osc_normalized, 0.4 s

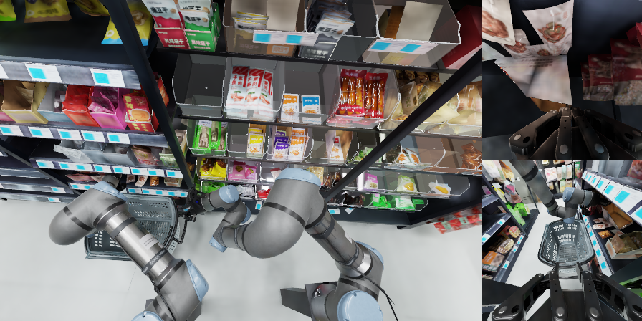R 426 283 655, 2 75 -66, 99 -12 -12, 40. L 786 692 579, 95 6 -32, -6 100 0, 1. Camera 110 67 1629, 52 -8 -85, -8 -100 4

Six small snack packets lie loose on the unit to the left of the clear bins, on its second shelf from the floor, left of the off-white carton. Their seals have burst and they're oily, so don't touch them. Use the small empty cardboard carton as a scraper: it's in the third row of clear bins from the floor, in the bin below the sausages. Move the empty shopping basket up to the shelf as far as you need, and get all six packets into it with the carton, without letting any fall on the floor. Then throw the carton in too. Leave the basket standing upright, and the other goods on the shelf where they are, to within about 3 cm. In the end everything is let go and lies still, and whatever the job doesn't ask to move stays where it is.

[0.000, 0.000, 0.000, 0.000, 0.000, 0.000, 0.08, -0.017, 0.000, 0.002, 0.000, 0.000, 0.000, 1.00]
